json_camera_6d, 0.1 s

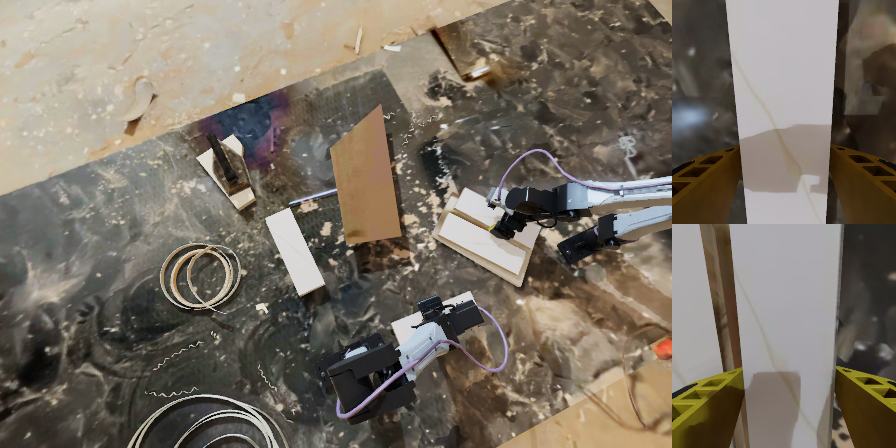R 494 -20 1031, -26 12 96, 51 -83 24, 79. L 285 274 963, 25 17 95, 36 90 -26, 79. Camera 1023, 0 -27 -96
{"right": {"position": [0.494, -0.020, 1.031], "rotation": [-0.819, -0.552, -0.156, 0.510, -0.826, 0.241], "gripper": 0.079}, "left": {"position": [0.285, 0.274, 0.963], "rotation": [0.898, -0.406, -0.167, 0.358, 0.898, -0.256], "gripper": 0.079}}

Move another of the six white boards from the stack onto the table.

{"right": {"position": [0.491, -0.023, 1.030], "rotation": [-0.816, -0.552, -0.174, 0.510, -0.828, 0.235], "gripper": 0.038}, "left": {"position": [0.295, 0.270, 0.963], "rotation": [0.879, -0.428, -0.210, 0.374, 0.892, -0.256], "gripper": 0.037}}
